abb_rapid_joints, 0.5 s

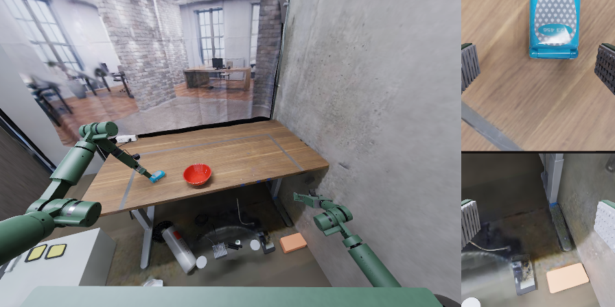R joints 112 -88 73 77 -8 -51 -157, 673 -425 -69, 75 -1 -66, -2 -100 -1, 85. L joints -144 -79 99 -56 -25 92 32, 714 485 66, 28 -19 -94, -58 -82 0, 85. Torso joints 221. Base. Camera 110 1 676, 79 0 -61, 0 -100 0
T_ROB_R: MoveAbsJ [111.8,-87.6,72.5,77.1,-7.7,-51.3,-157.5], vmax, fine, tool0;
T_ROB_R: g_MoveTo 85.2;
T_ROB_L: MoveAbsJ [-144.1,-79.2,98.6,-56.1,-24.9,92.4,32.2], vmax, fine, tool0;
T_ROB_L: g_MoveTo 85.2;
Set_torso [221.0];
Set_base [0.0,0.0,0.0];

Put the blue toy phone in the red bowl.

Set_base [17.4,-2.9,-1.9];
